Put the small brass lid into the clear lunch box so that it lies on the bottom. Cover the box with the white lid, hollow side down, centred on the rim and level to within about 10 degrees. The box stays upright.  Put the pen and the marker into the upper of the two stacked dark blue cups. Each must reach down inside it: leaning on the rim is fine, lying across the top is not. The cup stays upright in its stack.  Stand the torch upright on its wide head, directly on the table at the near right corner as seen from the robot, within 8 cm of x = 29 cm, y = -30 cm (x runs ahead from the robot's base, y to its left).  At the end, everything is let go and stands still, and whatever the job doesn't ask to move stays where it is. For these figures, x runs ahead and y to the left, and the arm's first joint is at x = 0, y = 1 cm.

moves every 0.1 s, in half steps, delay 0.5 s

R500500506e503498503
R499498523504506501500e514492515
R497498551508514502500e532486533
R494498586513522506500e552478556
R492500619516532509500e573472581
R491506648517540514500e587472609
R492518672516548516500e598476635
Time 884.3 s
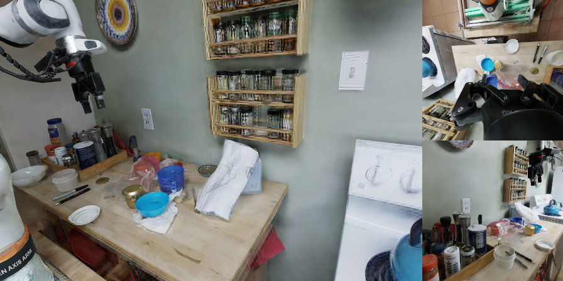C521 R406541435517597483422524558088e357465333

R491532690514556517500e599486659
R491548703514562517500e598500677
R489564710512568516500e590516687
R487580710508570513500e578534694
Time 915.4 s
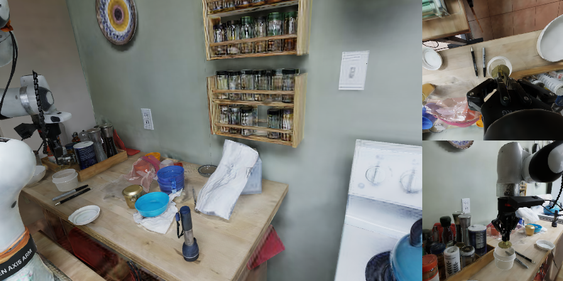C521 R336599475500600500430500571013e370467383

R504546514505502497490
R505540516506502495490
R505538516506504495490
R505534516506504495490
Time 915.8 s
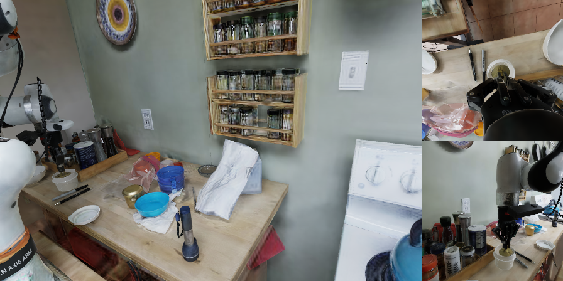C521 R335607474498600498430500571013e369470388

R503532516505504497490
R503530516505504497490
R503528516505502497490
R503524516506502495490
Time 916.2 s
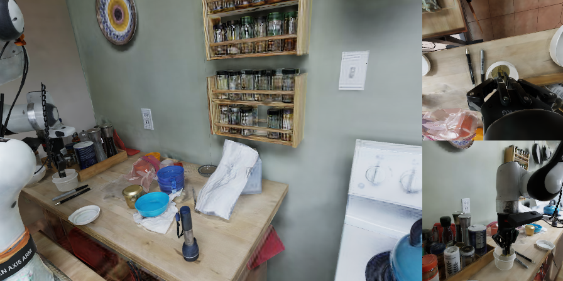C521 R335614474498600498429501570013e369472393

R503522516506502495490
R501522517506504495490
R501518517506504495490
R501516517505504497490
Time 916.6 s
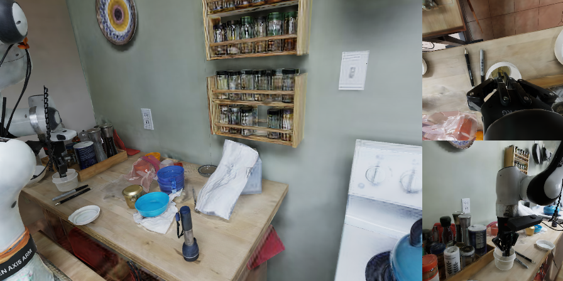C521 R335617474498600497429501571013e369473394

R501512517505502497490
R501510517505502497490
R500510519505502497490
R500510519505502497490
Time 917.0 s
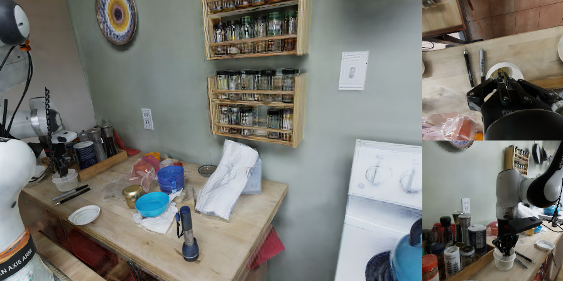C521 R335619474499600497429501571013e369474396

R500510515505502497490
R497508510
R497504503
hold
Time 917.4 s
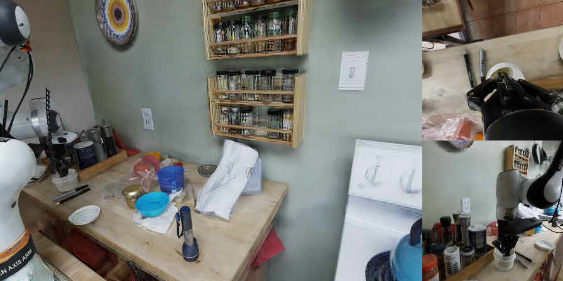C521 R335619474498600497429501571013e369474396

hold
hold
hold
hold
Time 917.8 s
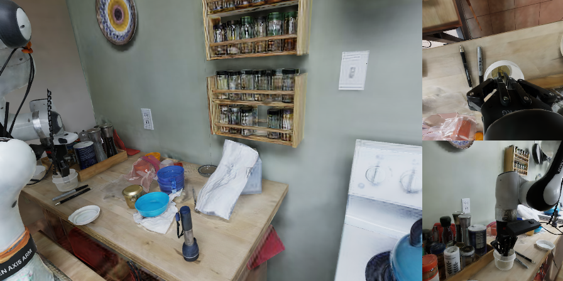C521 R335621476499600500430500571012e368475397

R501498498500500500514
R501498498500500500507
R501498498500500500507
R501496498
R501490498
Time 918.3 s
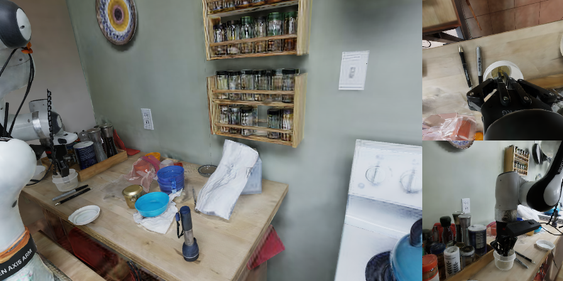C521 R335621476500600500430500571012e368475398

R501482498
R501474498
R501468496
R502444494
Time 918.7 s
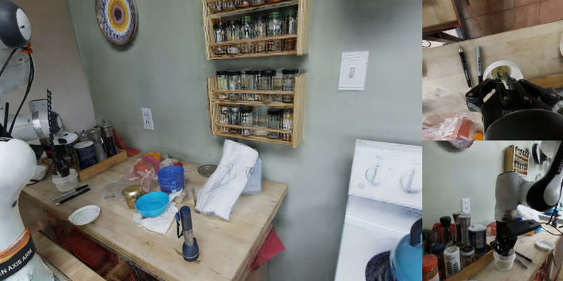C521 R335621476500600500430500571019e368475397

R503424490
R502404486
R499394483
R501414456504498493521
R505438430513496485521
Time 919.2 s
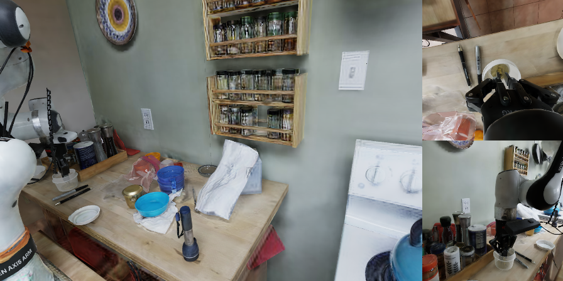C521 R335618478500600501430499571019e368474395

R510468402520496475519
R513486385524498470510
R508494406519498479500
R510506419521498481500
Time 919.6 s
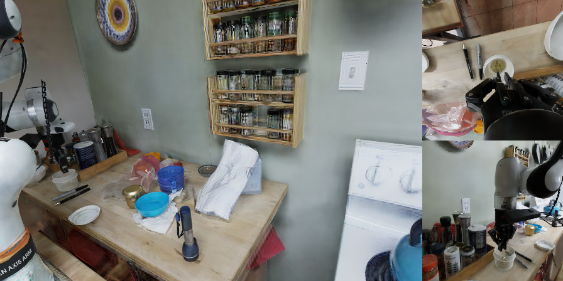C521 R335606479501600503431498572021e369470388

R513512437522498482500
R513518445523500480500
R508524454520500483500
R503522465514500488500
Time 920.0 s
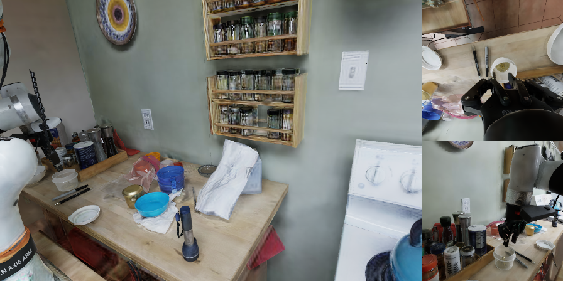C521 R336603469513598512429501571041e368466379

R503520476511500491500
R503518484509500492500
R502520486507500492500
R500524485505500491500
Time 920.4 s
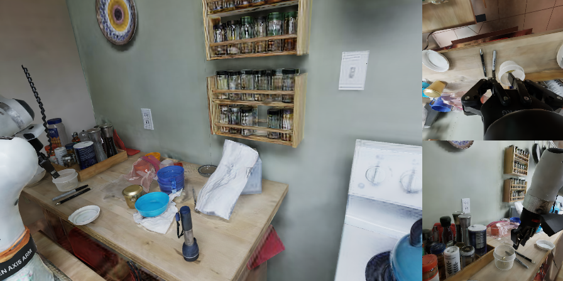C521 R337605461524594523429501570041e368464374

R500524485505500491500
R500522485505500491500
R502516488502500492500
R503510490500500494500
